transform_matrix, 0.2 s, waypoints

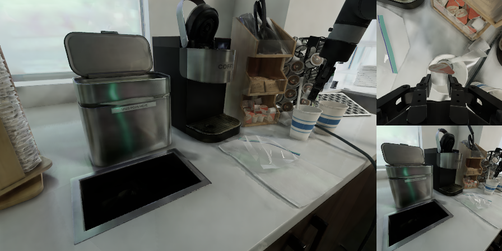R 529 -203 167, 16 6 -99, 38 -92 0, 26. Camera 261 453 307, 76 -50 -41, -54 -84 2
matrix: 0.910 0.382 0.160 0.529 0.377 -0.924 0.064 -0.203 0.172 0.002 -0.985 0.167; gripper: 0.026

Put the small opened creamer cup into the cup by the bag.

matrix: 0.945 0.280 0.166 0.525 0.277 -0.960 0.046 -0.219 0.172 0.002 -0.985 0.165
